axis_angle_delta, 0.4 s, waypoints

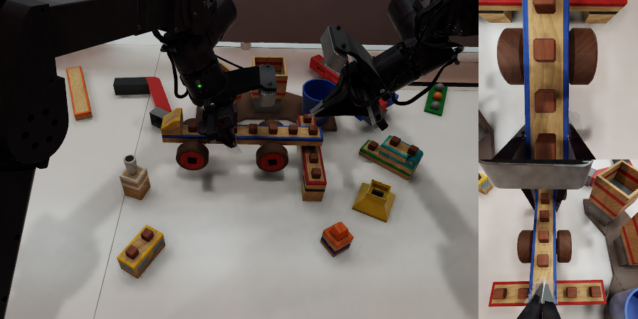R 405 -98 124, 1 75 -66, 100 -2 -1, 0. L 400 43 74, -2 -36 -93, -100 1 2, 31. Camera -74 40 533, 68 -2 -74, 0 -100 2

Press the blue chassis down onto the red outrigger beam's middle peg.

right position: -0.2 0.3 0.1; rotation: 0.82 0.54 -0.19 1.3
left position: 0.3 -0.1 -0.1; rotation: 0.20 -0.94 0.28 0.8; gripper: 0.0
